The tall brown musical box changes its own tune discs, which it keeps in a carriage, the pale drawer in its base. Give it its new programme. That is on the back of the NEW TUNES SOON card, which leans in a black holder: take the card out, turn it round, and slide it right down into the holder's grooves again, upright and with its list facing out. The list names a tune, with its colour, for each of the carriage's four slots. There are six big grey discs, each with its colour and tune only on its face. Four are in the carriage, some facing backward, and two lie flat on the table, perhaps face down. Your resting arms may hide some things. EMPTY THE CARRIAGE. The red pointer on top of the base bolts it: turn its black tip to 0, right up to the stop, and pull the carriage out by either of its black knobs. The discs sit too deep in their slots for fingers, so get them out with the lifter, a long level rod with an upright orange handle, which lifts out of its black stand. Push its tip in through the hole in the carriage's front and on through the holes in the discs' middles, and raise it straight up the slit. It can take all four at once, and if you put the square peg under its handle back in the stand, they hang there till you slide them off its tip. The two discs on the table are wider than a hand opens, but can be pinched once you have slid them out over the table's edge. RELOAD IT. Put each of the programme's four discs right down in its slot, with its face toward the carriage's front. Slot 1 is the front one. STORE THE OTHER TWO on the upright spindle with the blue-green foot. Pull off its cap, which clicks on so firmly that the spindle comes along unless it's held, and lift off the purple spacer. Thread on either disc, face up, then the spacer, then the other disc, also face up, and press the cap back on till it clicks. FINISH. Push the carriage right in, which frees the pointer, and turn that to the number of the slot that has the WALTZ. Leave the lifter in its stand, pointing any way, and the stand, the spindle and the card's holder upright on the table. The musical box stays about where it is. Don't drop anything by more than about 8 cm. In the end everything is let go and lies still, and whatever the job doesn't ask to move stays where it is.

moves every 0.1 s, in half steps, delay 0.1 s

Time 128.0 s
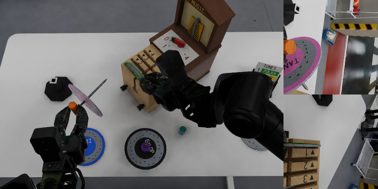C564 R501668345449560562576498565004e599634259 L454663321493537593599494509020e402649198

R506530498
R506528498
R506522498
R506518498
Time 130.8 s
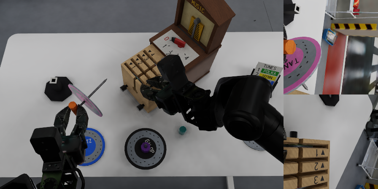C564 R503671343450563560577499564014e600634257 L454663321493537593599494509020e402649198

R485458457508496505500
R465486443509494507500
R460496445511494509500
R457506439511492509500
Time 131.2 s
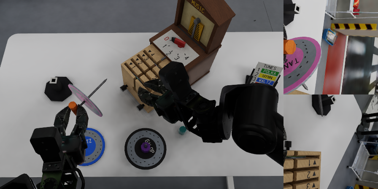C564 R500663335446556563575498566014e603635253 L454663321493537593599494509020e402649198

R455506435511492509500
R457506439511492509500
R459506443511492509500
R466506451509492509500
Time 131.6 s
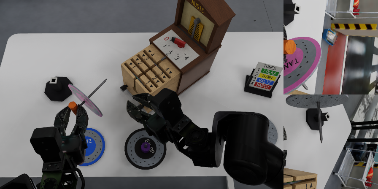C564 R492664325440547565573497569014e604639246 L454663321493537593599494509020e402649198

R468504454509492509500
R475504462511492509500e503514464
R477504464509492509500e503514464
R482504469509494509500
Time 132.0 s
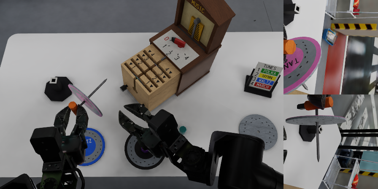C564 R486664318434538565569496572014e605641239 L454663321493537593599494509020e402649198

R482502473511494509500
R486506477509492509500
R491510483509494507500
R497516490
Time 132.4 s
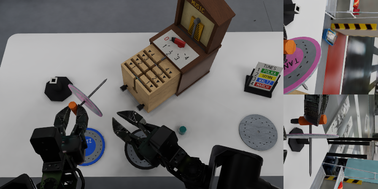C564 R482662313428527565566495575014e606642234 L454663321493537593599494509020e402649198

R495516488
R493510493
R493506491
R491504489
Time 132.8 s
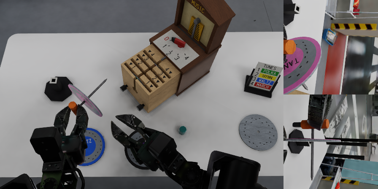C564 R481664311428526565566494575014e606643233 L454663321493537593599494509020e402649198

R489502487
R491496491
R494494494
R498494496
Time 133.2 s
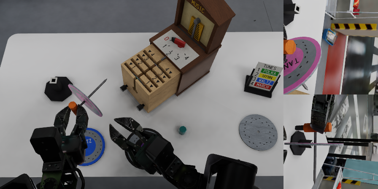C564 R480665310429526565566494575014e605644233 L454663321493537593599494509020e402649198

R498494498
R498494498
R498496498
R498496498
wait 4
R491504511498498502500
R482508522498496504500
R484516529498500504500
